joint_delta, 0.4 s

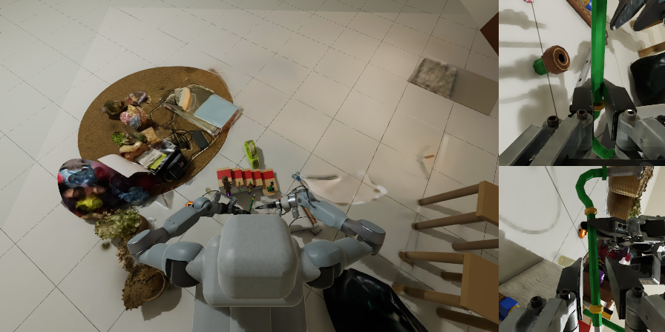R joints -35 34 -41 91 -92 36 33, 293 -45 225, -8 90 -43, -30 40 87, 22. L joints 50 -41 27 -90 -65 30 40, 267 5 194, -6 -91 -42, -49 -34 80, 10. Camera 27 25 1453, 41 -1 -91, 0 -100 2

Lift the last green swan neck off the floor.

R527490466503513488503501 L500500500500500500500490
